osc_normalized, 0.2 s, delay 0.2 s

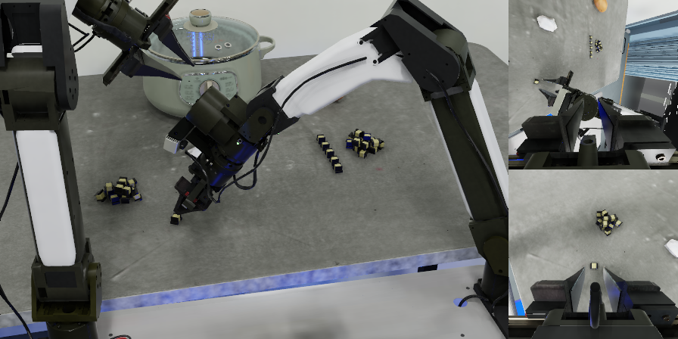R 264 126 41, 30 50 -81, 86 -51 0, 33. L 284 117 269, 2 -74 -67, 2 -67 74, 26. Camera -756 208 748, 83 -16 -53, -19 -98 0

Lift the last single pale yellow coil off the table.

[0.002, 0.015, -0.034, 0.000, -0.013, 0.010, 0.24, 0.000, 0.000, 0.000, 0.000, 0.000, 0.000, 0.41]
